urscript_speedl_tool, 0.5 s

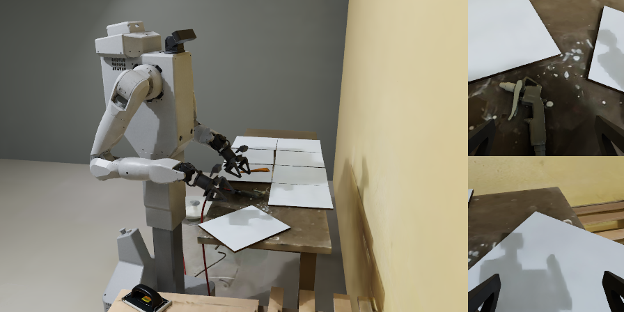R -23 750 1574, 88 35 -33, -35 -1 -94, 89. L 49 767 1849, 61 62 -49, -54 -13 -83, 89. Camera 877, 0 34 94, 100 0 0

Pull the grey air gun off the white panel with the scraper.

speedl(in_tool([0.000, 0.000, 0.000, 0.00, 0.00, 0.00]), a=5) # right
rq_move(2) # right
speedl(in_tool([-0.102, -0.008, -0.018, 0.08, -0.31, 0.19]), a=5) # left
rq_move(2) # left
